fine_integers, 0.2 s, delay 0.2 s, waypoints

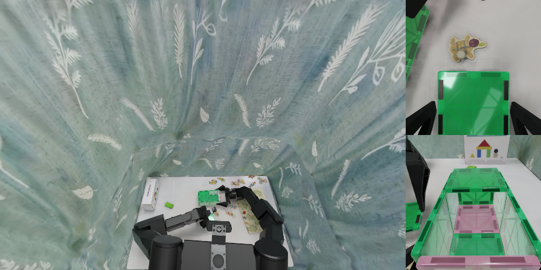R 405 -28 52, -11 97 -20, 99 11 -1, 98. L 266 34 40, 18 -41 -89, -92 -40 0, 76. Camera -60 57 1300, 65 3 -76, 5 -100 0
40522,-2837,5196,-12709,-14065,-10249,9845,26615,3450,3999,23733,-15480,5627,7603

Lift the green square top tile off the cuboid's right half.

40675,-3877,6879,-12673,-14150,-10297,9984,26381,4303,1640,23928,-15496,5397,6608
